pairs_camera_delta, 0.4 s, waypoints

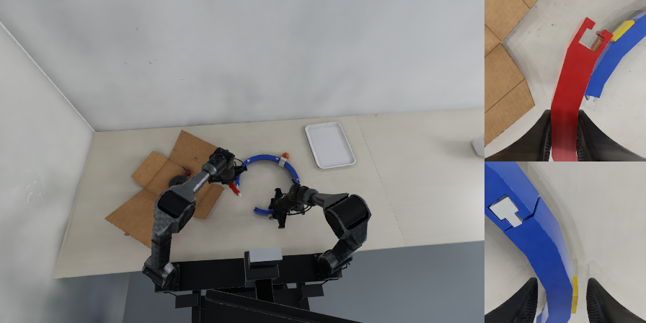R 129 221 1067, -34 47 82, 3 87 -49, 39. L -57 83 1071, 4 43 90, 94 -33 11, 18. Camera 1070, 0 -49 -87

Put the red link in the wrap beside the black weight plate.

R: position x=+4 y=-20 z=-30 rotation rx=-0.5 ry=+0.2 rz=-0.1 grip=+1 | L: position x=-49 y=-28 z=+7 rotation rx=+1.4 ry=+3.6 rz=+8.4 grip=-18
